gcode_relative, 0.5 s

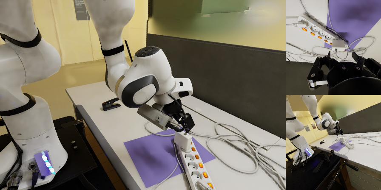R 468 -168 154, 45 1 -89, -5 100 -2, 88. Camera 44 -537 542, 51 75 -42, 83 -56 0

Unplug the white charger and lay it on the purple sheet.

G91 G1 X-1.4 Y-3.5 Z-2.6 A0.8 B-2.2 C-0.2 S88.0
